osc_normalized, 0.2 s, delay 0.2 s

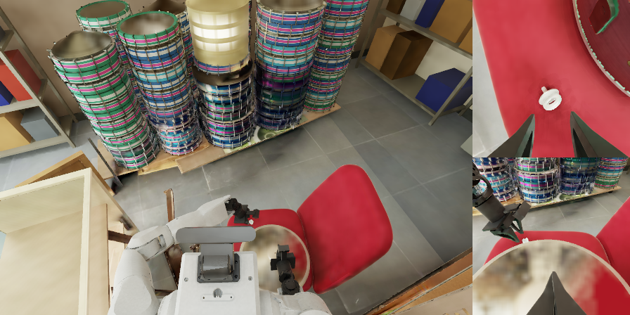R 330 -213 655, 93 8 -37, 9 -100 1, 0. L 544 -81 488, 3 -43 -90, -98 18 -12, 36. Camera -75 -58 1763, 65 3 -76, 1 -100 -3

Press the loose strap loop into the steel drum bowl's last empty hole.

[0.000, 0.000, 0.000, 0.000, 0.000, 0.000, 1.00, -0.006, -0.001, -0.006, -0.004, 0.004, 0.008, 0.19]
